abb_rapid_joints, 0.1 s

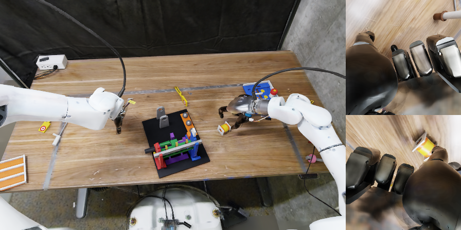R joints -52 -50 -2 -98 -42 37 37, 506 -251 75, -3 9 -100, -90 -44 -1, 55, tips -24 -134 241, -23 -201 242, 3 -143 142, 23 -147 143, 40 -148 124. L joints -51 41 139 -118 -11 46 -23, 517 222 81, -29 36 -89, 96 10 -27, 40, tips -46 142 233, -46 192 233, -19 151 138, 1 153 133, 18 163 120. Camera 34 36 875, 55 -5 -83, -10 -100 0
T_ROB_R: MoveAbsJ [-52.0,-49.8,-2.2,-98.3,-42.2,36.6,37.2], vmax, fine, tool0;
T_ROB_R: g_MoveTo 54.9;
T_ROB_R: Set_thumb [-23.7,-133.9,241.0];
T_ROB_R: Set_index [-22.6,-201.1,242.1];
T_ROB_R: Set_middle [2.9,-143.3,141.8];
T_ROB_R: Set_ring [22.9,-146.8,142.9];
T_ROB_R: Set_little [39.9,-148.3,124.4];
T_ROB_L: MoveAbsJ [-50.9,41.0,139.2,-117.7,-10.9,46.3,-22.7], vmax, fine, tool0;
T_ROB_L: g_MoveTo 40.5;
T_ROB_L: Set_thumb [-46.0,141.8,233.2];
T_ROB_L: Set_index [-45.5,191.5,233.0];
T_ROB_L: Set_middle [-19.4,150.6,138.3];
T_ROB_L: Set_ring [1.2,152.5,133.1];
T_ROB_L: Set_little [17.9,163.5,120.4];

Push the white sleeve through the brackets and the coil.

T_ROB_R: MoveAbsJ [-46.1,-48.9,-5.5,-83.8,-36.5,44.8,34.6], vmax, fine, tool0;
T_ROB_R: g_MoveTo 53.7;
T_ROB_R: Set_index [-22.6,-200.9,242.1];
T_ROB_R: Set_middle [2.8,-143.4,141.7];
T_ROB_L: MoveAbsJ [-51.5,37.2,143.6,-118.9,-3.7,49.2,-22.9], vmax, fine, tool0;
T_ROB_L: g_MoveTo 42.1;
T_ROB_L: Set_thumb [-45.7,142.4,233.1];
T_ROB_L: Set_middle [-19.3,150.6,138.4];
